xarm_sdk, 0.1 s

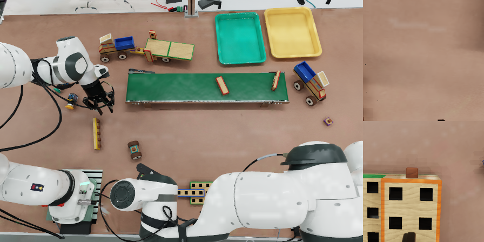R -34 176 102, 0 -1 -100, -46 -89 1, 0. L 334 400 91, -47 -15 -87, 19 -98 6, 49. Camera -22 4 1024, 31 4 -95, 1 -100 -4
right.set_servo_cartesian([-33.9, 175.8, 102.2, 179.2, -0.2, -27.7])
right.set_gripper_position(2)
left.set_servo_cartesian([334.1, 399.9, 90.5, 175.9, 29.2, 9.0])
left.set_gripper_position(467)

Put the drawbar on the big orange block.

right.set_servo_cartesian([-33.1, 176.5, 100.2, 179.6, -0.5, -27.6])
right.set_gripper_position(0)
left.set_servo_cartesian([332.9, 411.5, 85.0, 180.2, 30.2, 11.7])
left.set_gripper_position(473)
